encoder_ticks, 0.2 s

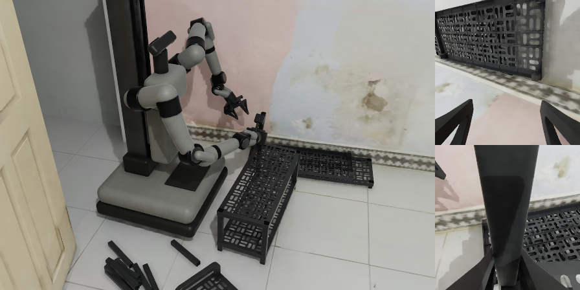R joints -18 1 -65 -82 13 15 -24, 341 301 294, 3 93 -36, 100 -5 -7, 22. L joints -42 103 -97 -104 -13 -2 17, 202 459 284, 58 3 -81, -81 -3 -58, 66. Camera 732 -1462 1451, -27 78 -56, 94 33 0
1841,2058,1312,1114,2198,2217,1775,22,1568,3221,949,860,1900,2022,2239,66

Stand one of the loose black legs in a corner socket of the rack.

1846,2055,1314,1129,2192,2201,1767,8,1568,3221,949,860,1900,2022,2239,66
